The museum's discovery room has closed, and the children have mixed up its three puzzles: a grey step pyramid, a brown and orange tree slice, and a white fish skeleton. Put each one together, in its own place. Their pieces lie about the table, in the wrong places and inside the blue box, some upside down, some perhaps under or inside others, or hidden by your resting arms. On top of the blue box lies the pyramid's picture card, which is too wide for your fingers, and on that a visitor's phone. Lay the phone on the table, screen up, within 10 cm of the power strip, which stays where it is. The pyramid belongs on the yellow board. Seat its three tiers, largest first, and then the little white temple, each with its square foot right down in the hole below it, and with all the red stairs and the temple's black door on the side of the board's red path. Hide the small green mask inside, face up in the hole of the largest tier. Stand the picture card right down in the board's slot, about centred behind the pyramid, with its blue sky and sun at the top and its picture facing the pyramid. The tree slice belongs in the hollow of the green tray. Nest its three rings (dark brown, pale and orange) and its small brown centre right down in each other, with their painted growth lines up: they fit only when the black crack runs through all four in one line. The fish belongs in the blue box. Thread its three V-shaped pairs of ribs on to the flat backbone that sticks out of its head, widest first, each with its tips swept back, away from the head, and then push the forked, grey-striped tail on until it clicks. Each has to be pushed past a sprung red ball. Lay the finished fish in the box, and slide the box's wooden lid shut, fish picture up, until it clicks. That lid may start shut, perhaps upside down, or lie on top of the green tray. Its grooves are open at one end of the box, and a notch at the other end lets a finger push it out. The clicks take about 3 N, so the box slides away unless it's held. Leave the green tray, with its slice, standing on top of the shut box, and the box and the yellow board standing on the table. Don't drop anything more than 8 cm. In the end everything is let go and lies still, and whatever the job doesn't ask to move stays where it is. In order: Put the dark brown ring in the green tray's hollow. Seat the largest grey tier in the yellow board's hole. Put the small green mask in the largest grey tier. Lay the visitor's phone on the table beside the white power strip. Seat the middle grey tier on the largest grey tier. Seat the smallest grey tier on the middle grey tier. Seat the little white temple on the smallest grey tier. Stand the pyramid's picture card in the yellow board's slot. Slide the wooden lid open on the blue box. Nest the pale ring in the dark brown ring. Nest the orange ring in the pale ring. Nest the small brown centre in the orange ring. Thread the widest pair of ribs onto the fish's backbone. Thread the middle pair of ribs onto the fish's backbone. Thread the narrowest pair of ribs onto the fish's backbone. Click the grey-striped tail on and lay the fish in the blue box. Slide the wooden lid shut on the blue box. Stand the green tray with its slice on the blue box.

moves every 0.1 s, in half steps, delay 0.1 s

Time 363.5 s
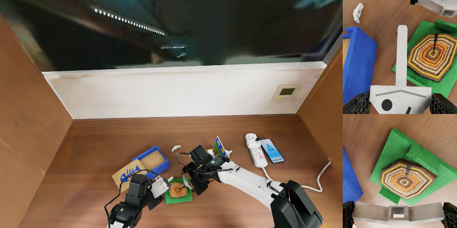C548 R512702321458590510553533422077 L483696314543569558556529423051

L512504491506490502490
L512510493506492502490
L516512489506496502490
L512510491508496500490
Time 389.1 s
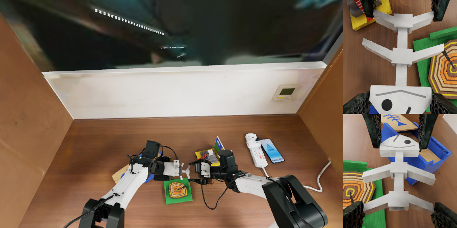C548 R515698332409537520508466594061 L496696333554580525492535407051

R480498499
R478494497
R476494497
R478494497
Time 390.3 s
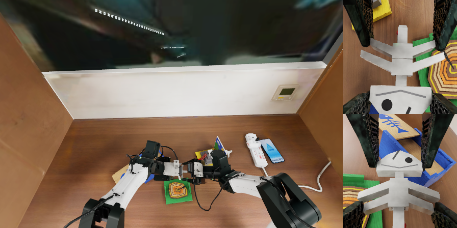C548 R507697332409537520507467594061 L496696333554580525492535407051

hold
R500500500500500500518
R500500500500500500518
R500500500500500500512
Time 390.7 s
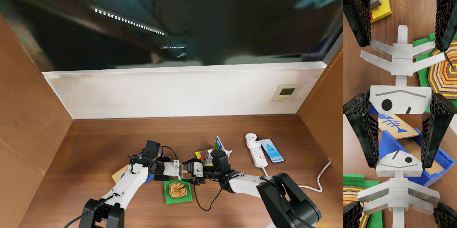C548 R507697332409537520507467594072 L496696333554580525492535407051

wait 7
R510500492
R519498483502498500500
R535496480
R547492474
R559486473
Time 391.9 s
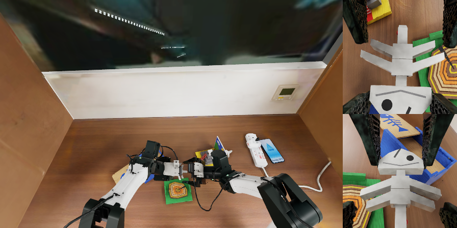C548 R509697332410538520508467594078 L496696333554580525492535407051

R559484473502494504500
R561490473492506500500
R563500473482518499500
R563502471474528497500
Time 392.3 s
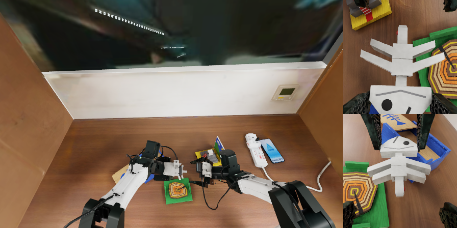C548 R517696330411539522510470595078 L496696333554580525492535407051

R565506475466536496500
R567510477464540494500
R569512479462544496500
R569514481464544496500
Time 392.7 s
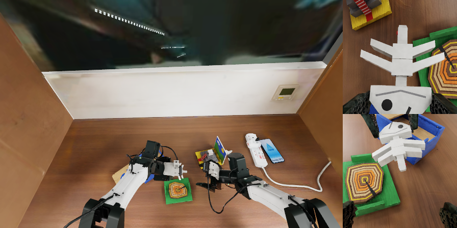C548 R526695327416546529525485596078 L496696333554580525492535407051

R569518479462544496500
R567518477464544498500
R567518477464542498500
R565504487470542499500
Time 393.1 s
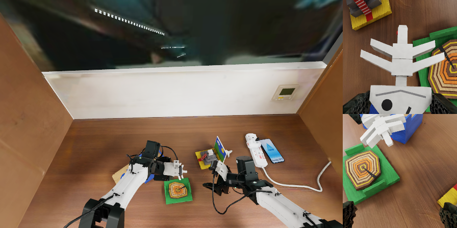C548 R536696325425554537545502589078 L496696333554580525492535407051

R566492497474542501500
R564490497476542501500
R564492495476542501500
R564492493476542501500
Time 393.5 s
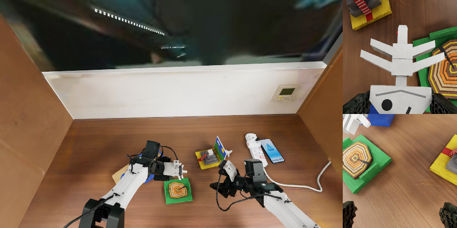C548 R546697323434562542563517576078 L496696333554580525492535407051

R566492493476542501500
R564492493476542501500
R564492491476542501500
R564498489474542501500
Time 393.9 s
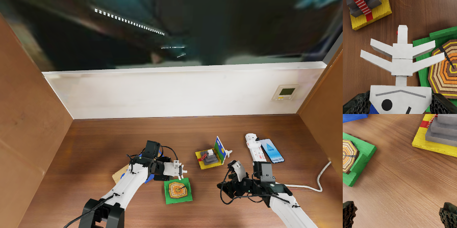C548 R555698320443570543578529556078 L496696333554580525492535407051

R564504489472542503500
R564504489474540503500
R563502487474540503500
R563502487474540503500
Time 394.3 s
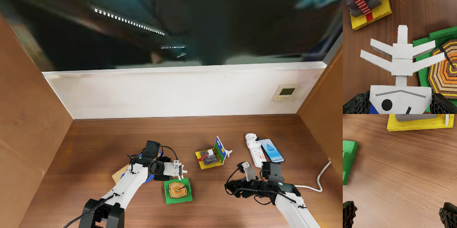C548 R565699318451576542587538532078 L496696333554580525492535407051

R563502487474542503500
R561504485474542503500
R561504483474542503500
R563504483474540503500
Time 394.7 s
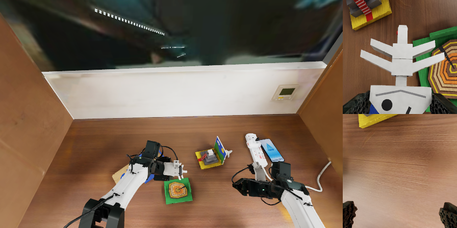C548 R574700315459582540590542506078 L496696333554580525492535407051

R563504483472540503500
R563504481472540503500
R563506481474542503500
R563506479474542503500
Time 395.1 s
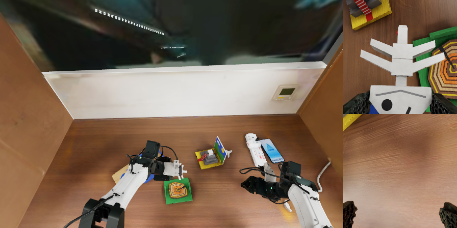C548 R583701313464587535588544483078 L496696333554580525492535407051

R561506477472542503500
R561506477472542505500
R563506477472542505500
R563508475472542505500
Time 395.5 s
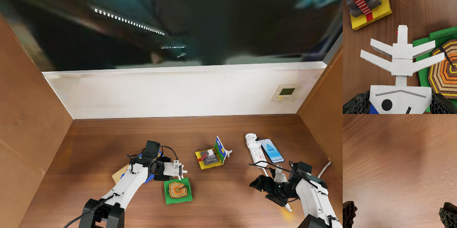C548 R594702310469591528579541455078 L496696333554580525492535407051

R561508475472542505500
R561508475472542505500
R561508473470542505500
R563508471470542505500
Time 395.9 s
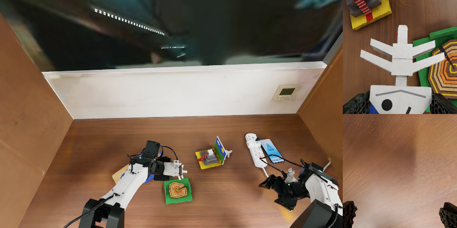C548 R604704307471593521566535433078 L496696333554580525492535407051

R563508471470542505500
R563510471470542505500
R561510469470542507500
R561512467468544507500
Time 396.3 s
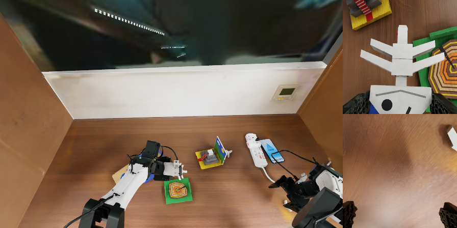C548 R614705305471595513548526416078 L496696333554580525492535407051

R561512467468544507500
R559514469468542507500
R557514467470540507500
R539510472478530505500
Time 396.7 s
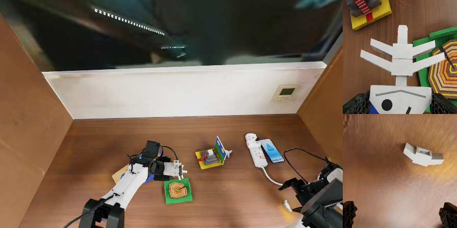C548 R623707302468595505528514405078 L496696333554580525492535407051

R531512475480528505500
R527512477480526505500
R527516477480524505500
R521514475482522505500
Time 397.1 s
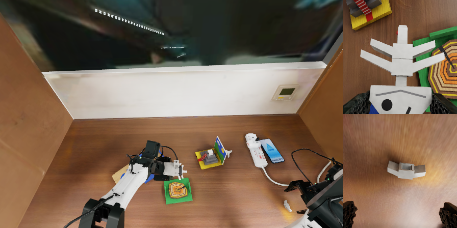C548 R629710300466594501514506401078 L496696333554580525492535407051

R511512481488514503500
R505512488492506500500
R502514494
R502516496498500500500
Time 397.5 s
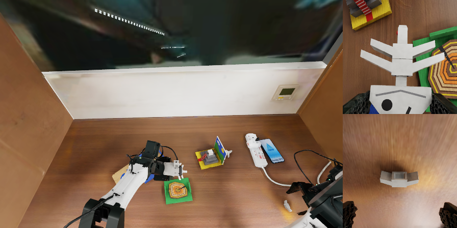C548 R631712299465594498507501400078 L496696333554580525492535407051

R500518496498498500500
R496514494
R492510490
R489508488
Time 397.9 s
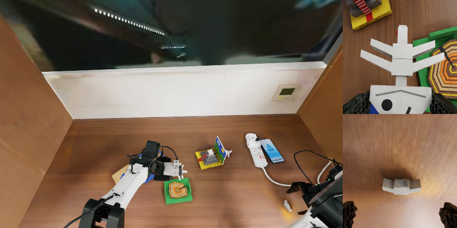C548 R632713300467594499507502400078 L496696333554580525492535407051

R489508488
R489508488
R489508488
R489508488
R490508490
R494504494
R496502496
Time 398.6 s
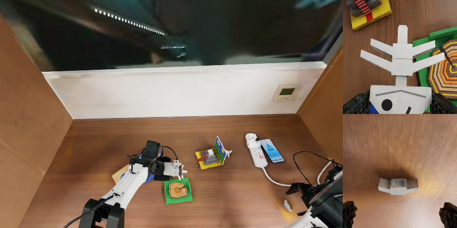C548 R631714299466594498507500400078 L496696333554580525492535407051

hold
hold
hold
hold
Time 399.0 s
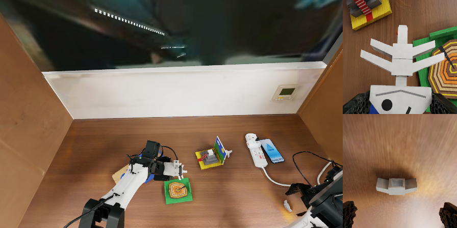C548 R631714299465594497507500400078 L496696333554580525492535407051

R496512506504502500500
R492524510506504502500
R490520508504504504500
R488520507502504506500
R490520508502504504500
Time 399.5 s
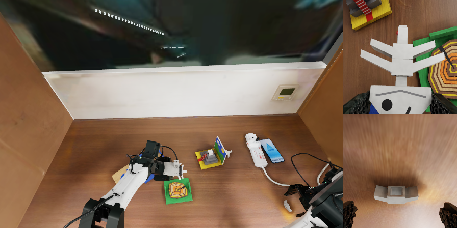C548 R631717298466594498508500400078 L496696333554580525492535407051

R490520508502506504500
R488518509502506504500
R490516508502506504500
R490514508504506506500
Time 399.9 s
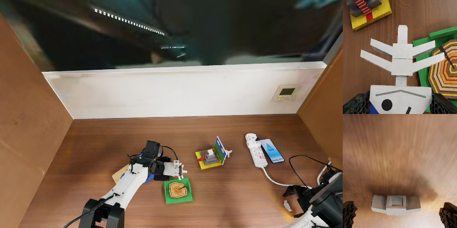C548 R630721299467594498507500400078 L496696333554580525492535407051

R494512504500504504500
R496508500498504502500
R498506500
hold
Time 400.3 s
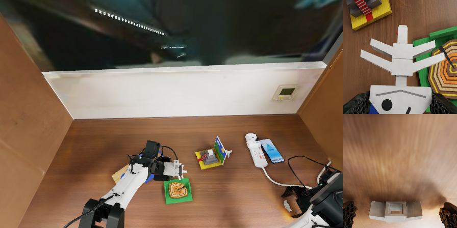C548 R630723298466594497507500400078 L496696333554580525492535407051

hold
hold
hold
hold
hold
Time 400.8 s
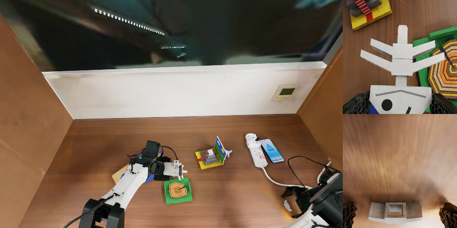C548 R630723298466594497506499400078 L496696333554580525492535407051

hold
hold
R500500502500500500460
R500500502500500500460
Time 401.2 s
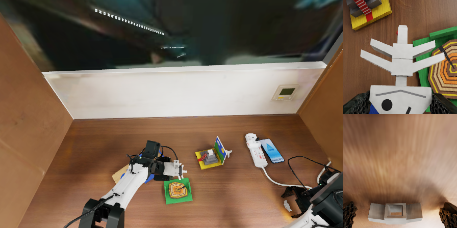C548 R630723298466594497505499400068 L496696333554580525492535407051

R500498502500500500477
R500498502500500500490
R500498502502500500490
R500500502502500498490
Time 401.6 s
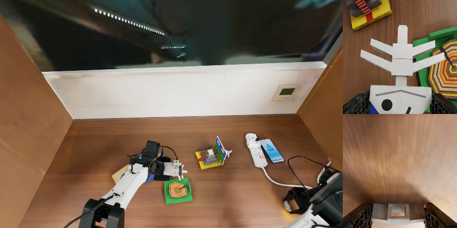C548 R630723298466594497505499400045 L496696333554580525492535407051

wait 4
R506488504502500496490 L526512489498500498490
R510478508506500494490 L551522476
R517468513508500490490 L566534459492500498490
R519466513508500490490 L544536462488496501490
R521458513508500490490 L545526470492492498490
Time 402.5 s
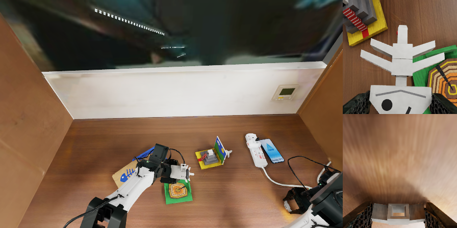C548 R630723299466594497505499400045 L505698330557579524489537408051

R521452511508500490490 L555524475494492496490
R521450511506500490490 L561524471494494496490
R497442516514502489490 L561526471492494496490
R473436519520506489490 L563534471490494496490
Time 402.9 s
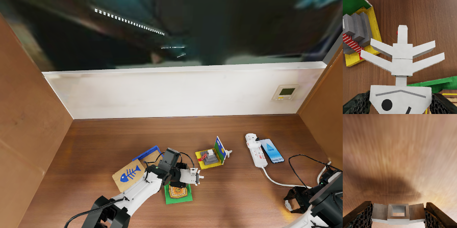C548 R630720299467594498505500400045 L516698327561575526489540409051

R453436518524508491490 L559538471488494499490
R443444523524508495490 L559530477490494496490
R439454525524508497490 L563518485494492494490
R437456529524510497490 L570508491498494494490
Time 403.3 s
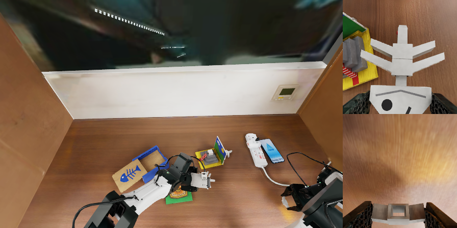C548 R622712301470595507504508400045 L529699323565572525489541409051

R453462524520510499490 L550506496498494496490
R449462526522510499490 L556504499498494496490
R439464529524510499490 L570500499502494492490
R431460527524510499490 L578502494502496492490
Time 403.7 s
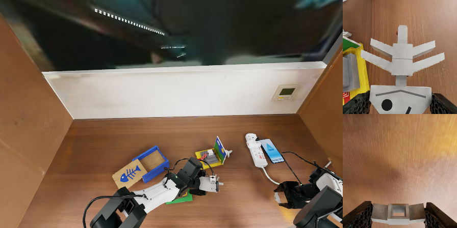C548 R614709304472595515501516401045 L537700320567570524490540409051

R429458529526512499490 L574506491498494494490
R425462529526514501490 L570506495498494494490
R425466525524514503490 L566504499500494494490
R425470523522516503490 L544504504500496496490
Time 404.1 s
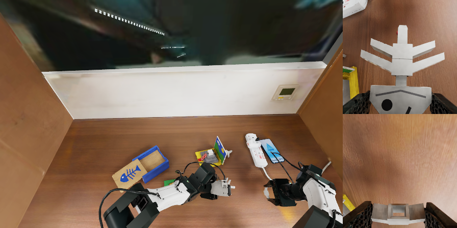C548 R601704309476593529500530405045 L551702316571567523490542410051

R429474521520518501490 L523504511
R435478517518518501490 L513502515500496500490
R460484508510516502490 L513498515
R472492503504514502490 L511496514
